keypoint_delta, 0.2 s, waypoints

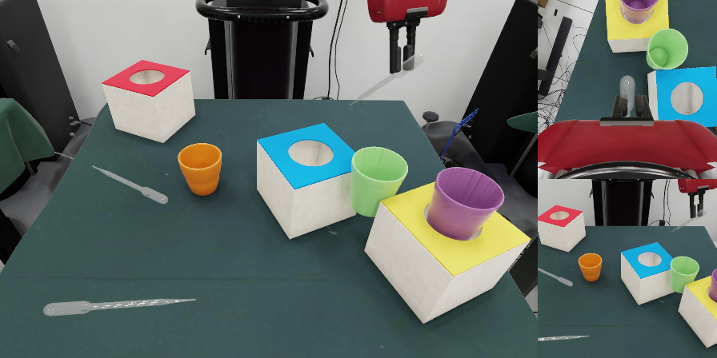R 200 209 495, 13 93 -34, -93 0 -37, 9. Camera 458, 2 66 75, 100 -2 0

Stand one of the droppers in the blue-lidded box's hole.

R441483500511481464520481468
